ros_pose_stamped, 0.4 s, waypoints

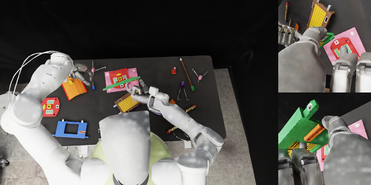R 501 -11 175, 93 34 11, 33 -94 9, 48, tips -45 -64 203, -43 -122 201, -20 -74 103, 1 -77 96, 20 -84 87. L 480 235 218, -52 -31 -80, 82 7 -56, 41, tips -47 69 201, -46 119 201, -20 74 102, 0 76 96, 18 82 86. Camera 58 -20 1217, 33 -2 -94, -3 -100 1
right_pose: {position: {x: 0.5011, y: -0.0114, z: 0.1751}, orientation: {x: -0.651, y: -0.144, z: -0.739, w: 0.096}}
right_gripper: {position: 0.0482}
right_thumb: {thumb_x: -0.0452, thumb_y: -0.0641, thumb_z: 0.2026}
right_index: {index_x: -0.0429, index_y: -0.1220, index_z: 0.2014}
right_middle: {middle_x: -0.0197, middle_y: -0.0742, middle_z: 0.1028}
right_ring: {ring_x: 0.0009, ring_y: -0.0771, ring_z: 0.0963}
right_little: {little_x: 0.0202, little_y: -0.0841, little_z: 0.0868}
left_pose: {position: {x: 0.4799, y: 0.2354, z: 0.2176}, orientation: {x: -0.610, y: -0.725, z: 0.302, w: 0.102}}
left_gripper: {position: 0.0406}
left_thumb: {thumb_x: -0.0474, thumb_y: 0.0686, thumb_z: 0.2007}
left_index: {index_x: -0.0463, index_y: 0.1194, index_z: 0.2015}
left_middle: {middle_x: -0.0196, middle_y: 0.0738, middle_z: 0.1016}
left_ring: {ring_x: 0.0002, ring_y: 0.0757, ring_z: 0.0963}
left_little: {little_x: 0.0176, little_y: 0.0818, little_z: 0.0861}

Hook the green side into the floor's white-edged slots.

right_pose: {position: {x: 0.5002, y: -0.0124, z: 0.1694}, orientation: {x: -0.674, y: -0.161, z: -0.712, w: 0.115}}
right_gripper: {position: 0.0006}
right_thumb: {thumb_x: -0.0452, thumb_y: -0.0640, thumb_z: 0.2026}
right_middle: {middle_x: -0.0197, middle_y: -0.0741, middle_z: 0.1028}
left_pose: {position: {x: 0.4801, y: 0.2148, z: 0.2025}, orientation: {x: -0.594, y: -0.726, z: 0.331, w: 0.100}}
left_gripper: {position: 0.0399}
left_thumb: {thumb_x: -0.0475, thumb_y: 0.0686, thumb_z: 0.2008}
left_index: {index_x: -0.0465, index_y: 0.1200, index_z: 0.2016}
